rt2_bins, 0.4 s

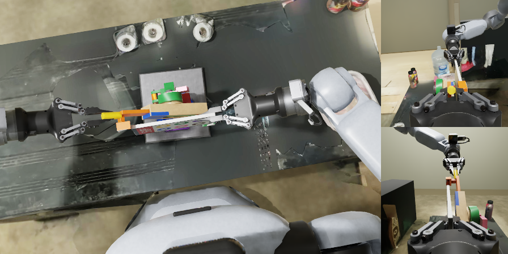R 310 -59 404, 3 97 -23, 100 -2 3, 8. L 341 140 455, -2 -95 -31, -100 3 -4, 15. Camera 118 1 1500, 16 -3 -99, -18 -98 0

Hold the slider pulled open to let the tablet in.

0 128 128 128 128 128 128 255 128 125 126 128 128 128 255
